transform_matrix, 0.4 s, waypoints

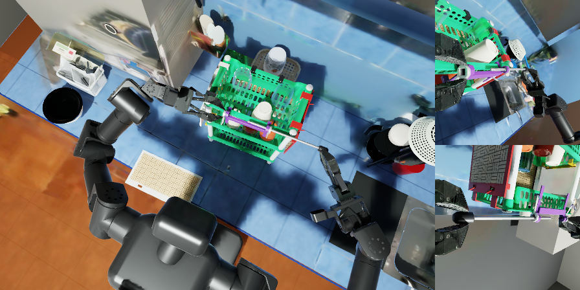R 503 -289 493, 62 76 17, -25 -2 97, 20. L 468 81 496, 23 -92 -33, -89 -6 -44, 23. Camera 124 -81 1435, 24 12 -96, 46 -89 0
right matrix: -0.743 -0.251 0.620 0.503 0.644 -0.016 0.765 -0.289 -0.182 0.968 0.174 0.493; gripper: 0.020
left matrix: -0.384 -0.895 0.228 0.468 -0.397 -0.063 -0.916 0.081 0.834 -0.442 -0.331 0.496; gripper: 0.023

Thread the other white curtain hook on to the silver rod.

right matrix: -0.748 -0.243 0.618 0.496 0.640 -0.018 0.768 -0.244 -0.175 0.970 0.169 0.490; gripper: 0.000
left matrix: -0.383 -0.895 0.228 0.468 -0.396 -0.064 -0.916 0.081 0.835 -0.441 -0.330 0.496; gripper: 0.000
